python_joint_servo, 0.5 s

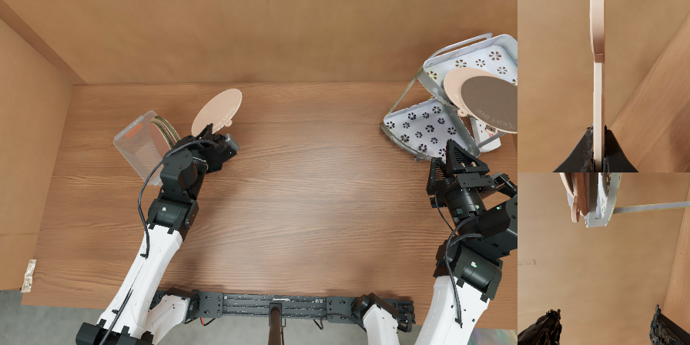R joints -33 64 57 -9 -38 84, 358 -356 350, 97 11 -21, -22 3 -98, 55. L joints -12 79 59 1 -4 54, 444 164 293, 93 -15 -33, -35 -52 -78, 4. Camera 152 -10 945, 27 7 -96, 3 -100 -6
right.servo_j([-0.574, 1.115, 0.990, -0.164, -0.668, 1.467])
right.gripper.move(0.055)
left.servo_j([-0.214, 1.380, 1.022, 0.023, -0.063, 0.943])
left.gripper.move(0.004)

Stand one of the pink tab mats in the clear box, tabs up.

right.servo_j([-0.847, 1.409, 1.343, -0.279, -0.803, 1.421])
right.gripper.move(0.057)
left.servo_j([-0.157, 1.483, 1.246, -0.208, -0.339, 0.505])
left.gripper.move(0.000)
